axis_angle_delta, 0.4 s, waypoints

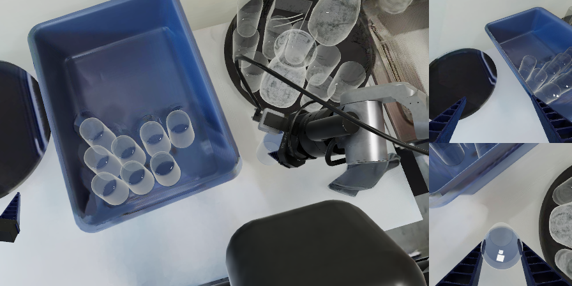R 332 -137 102, 26 39 -88, 83 -56 0, 52. L 339 422 268, 77 -29 -58, -36 -93 -2, 103. Camera 130 58 1013, 25 -7 -97, -26 -97 0

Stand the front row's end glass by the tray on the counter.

right position: 0.0 0.0 -0.1; rotation: -0.31 -0.75 0.59 0.6; gripper: 4.6
